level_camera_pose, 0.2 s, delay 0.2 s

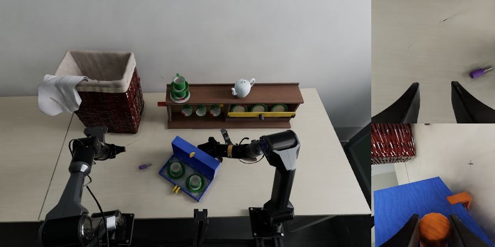R 46 913 462, -90 37 24, 32 92 -20, 29. L -332 806 398, -4 93 37, 99 0 12, 31. Camera 998, -2 83 55, 100 3 0
R512728366410537524532592480029 L417702350496593537599500512031

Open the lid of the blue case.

R511727365410535524531593481018 L417702350495593537599500512032
